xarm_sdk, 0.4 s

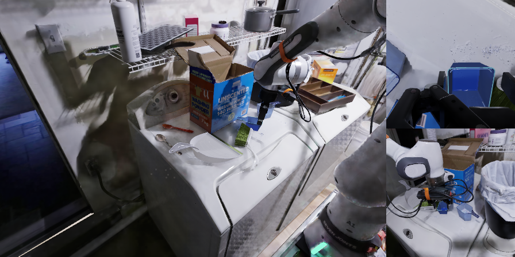R 457 -196 56, 3 2 -100, -52 86 1, 75. Camera 17 517 567, 65 -48 -59, -58 -81 1
arm.set_servo_cartesian([457.5, -196.1, 56.3, 179.6, 1.9, -148.9])
arm.set_gripper_position(715)

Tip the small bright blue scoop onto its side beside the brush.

arm.set_servo_cartesian([461.6, -197.0, 33.1, 180.5, 3.5, -148.4])
arm.set_gripper_position(716)
